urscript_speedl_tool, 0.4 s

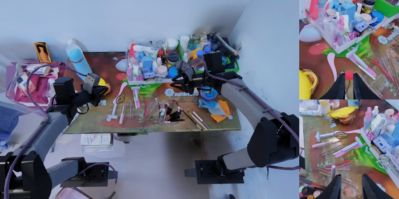R 107 642 377, -83 52 21, 31 12 94, 23. L -205 674 363, 62 47 63, 77 -19 -61, 8. Camera 854, 0 91 42, 100 0 0

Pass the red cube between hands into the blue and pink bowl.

speedl(in_tool([0.060, -0.021, 0.122, 0.27, 0.29, -0.20]), a=5) # right
rq_move(188) # right
speedl(in_tool([0.059, 0.036, 0.021, -0.40, 0.11, 0.21]), a=5) # left
rq_move(255) # left
